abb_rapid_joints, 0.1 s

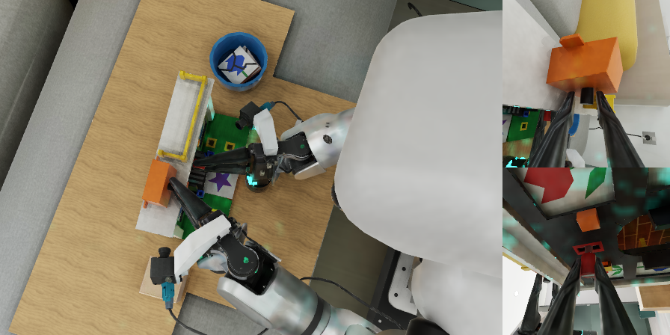R joints -26 -4 43 30 119 30 -5, 323 2 123, 89 45 11, -2 29 -96, 12. L joints -19 7 -14 -17 -79 34 24, 333 62 203, 83 -49 -27, 11 -33 94, 21. Camera 202 130 955, 6 -17 -98, -94 -34 0
T_ROB_R: MoveAbsJ [-26.4,-3.6,42.7,30.3,119.4,29.7,-4.9], vmax, fine, tool0;
T_ROB_R: g_MoveTo 11.7;
T_ROB_L: MoveAbsJ [-19.0,6.6,-13.6,-17.0,-78.8,33.6,23.9], vmax, fine, tool0;
T_ROB_L: g_MoveTo 21.0;

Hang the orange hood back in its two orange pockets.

T_ROB_R: MoveAbsJ [-27.0,-3.2,42.6,31.4,119.7,29.8,-4.7], vmax, fine, tool0;
T_ROB_R: g_MoveTo 0.0;
T_ROB_L: g_MoveTo 22.3;
